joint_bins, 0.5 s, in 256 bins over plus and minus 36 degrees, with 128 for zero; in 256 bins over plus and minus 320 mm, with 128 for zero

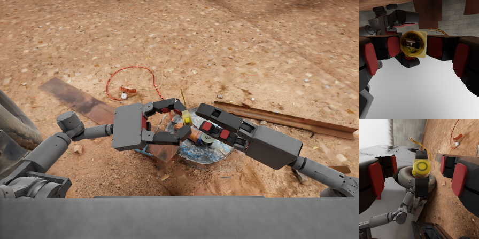R joints 83 -68 68 101 -72 31 -16, 502 -86 461, 56 83 -7, 15 -18 -97, 106. L joints -113 -92 99 -50 -106 82 -62, 525 -33 446, 6 -98 20, 98 10 19, 25. Torso joints 25. Base. Camera 139 0 951, 59 0 -80, 0 -100 0

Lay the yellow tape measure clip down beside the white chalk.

158 137 120 107 137 150 138 255 128 128 128 128 128 128 128 36 128 128 128 128
